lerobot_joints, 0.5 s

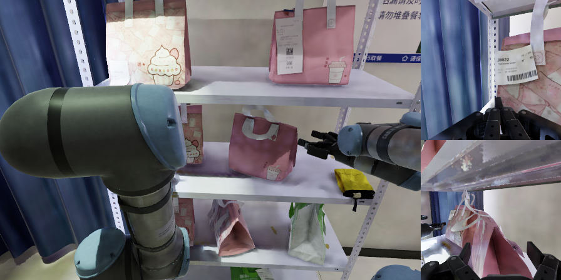R joints -75 -72 -128 -161 -127 180, 428 -187 592, 62 79 0, 79 -62 -1, 88. L joints -71 -74 -143 -144 -101 180, 462 398 496, 87 49 0, 49 -87 0, 0. Camera -349 10 966, 87 14 -47, 16 -99 0
{"right_j1.pos": -74.9, "right_j2.pos": -71.6, "right_j3.pos": -127.8, "right_j4.pos": -160.5, "right_j5.pos": -127.0, "right_j6.pos": 179.9, "right_grip.pos": 100, "left_j1.pos": -71.2, "left_j2.pos": -73.7, "left_j3.pos": -142.6, "left_j4.pos": -143.7, "left_j5.pos": -101.1, "left_j6.pos": 179.5, "left_grip.pos": 1}

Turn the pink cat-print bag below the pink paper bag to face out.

{"right_j1.pos": -70.2, "right_j2.pos": -75.0, "right_j3.pos": -125.3, "right_j4.pos": -159.7, "right_j5.pos": -123.0, "right_j6.pos": 179.9, "right_grip.pos": 100, "left_j1.pos": -57.9, "left_j2.pos": -66.9, "left_j3.pos": -147.0, "left_j4.pos": -146.1, "left_j5.pos": -77.8, "left_j6.pos": 179.5, "left_grip.pos": 18}
